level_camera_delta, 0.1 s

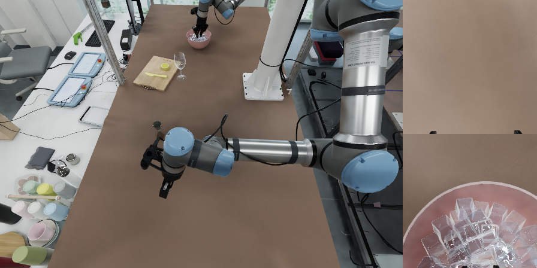R -18 921 1575, -15 98 10, 82 7 57, 32. L -120 753 286, -21 98 0, 29 6 95, 88. Camera 1015, 0 83 56, 100 0 0

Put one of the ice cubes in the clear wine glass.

R500500500500500500468
